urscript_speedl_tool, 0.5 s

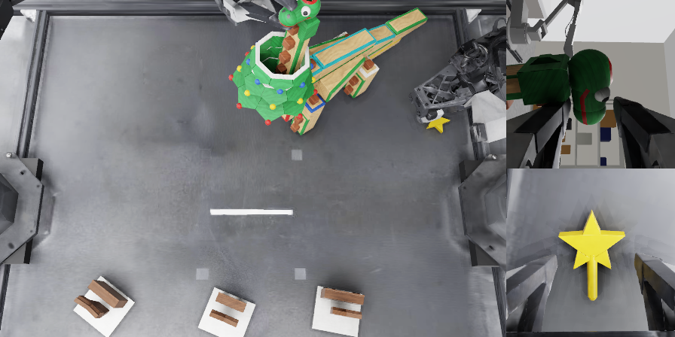R 348 786 343, 1 100 -6, -95 -1 -33, 56. L 42 461 334, 69 -2 -72, 1 -100 3, 32. Camera 806, 0 96 29, 100 0 0

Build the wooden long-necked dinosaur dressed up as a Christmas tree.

speedl(in_tool([0.001, 0.001, 0.001, 0.00, 0.00, -0.01]), a=5) # right
rq_move(82) # right
speedl(in_tool([0.000, -0.001, 0.001, 0.00, 0.00, 0.00]), a=5) # left
rq_move(101) # left
